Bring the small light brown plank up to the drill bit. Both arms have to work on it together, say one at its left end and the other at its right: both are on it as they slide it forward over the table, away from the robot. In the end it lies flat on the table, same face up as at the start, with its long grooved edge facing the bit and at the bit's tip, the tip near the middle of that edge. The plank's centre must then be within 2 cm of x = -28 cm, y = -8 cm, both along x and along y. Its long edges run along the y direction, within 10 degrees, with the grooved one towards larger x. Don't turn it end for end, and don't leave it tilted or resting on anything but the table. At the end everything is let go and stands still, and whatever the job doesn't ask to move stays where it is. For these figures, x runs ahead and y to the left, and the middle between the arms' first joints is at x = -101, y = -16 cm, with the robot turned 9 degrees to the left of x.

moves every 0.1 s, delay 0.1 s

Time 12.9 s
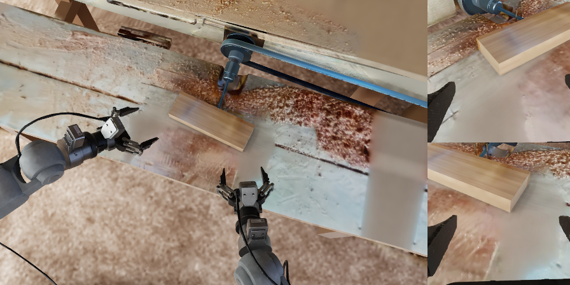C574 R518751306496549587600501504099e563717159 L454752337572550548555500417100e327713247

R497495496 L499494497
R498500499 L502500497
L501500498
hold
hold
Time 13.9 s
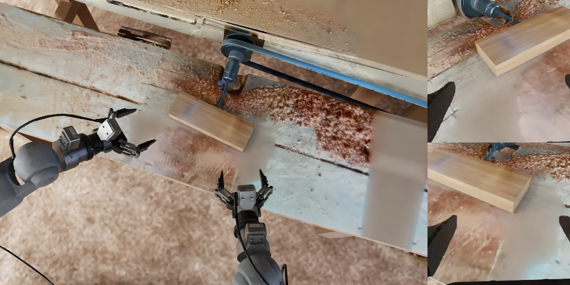C574 R517749305496549587600500505099e564716158 L454750336572549548555501416100e325711247

hold
hold
hold
hold
hold
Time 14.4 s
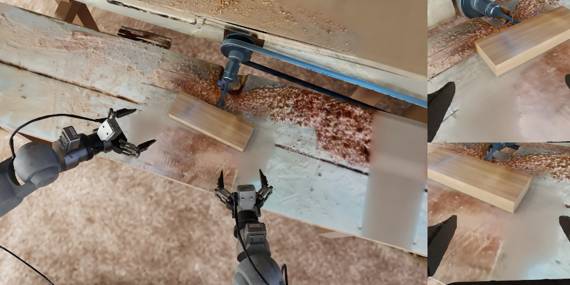C574 R517749305496549587600500505099e563716158 L454750336572549548555501416100e325711247

done
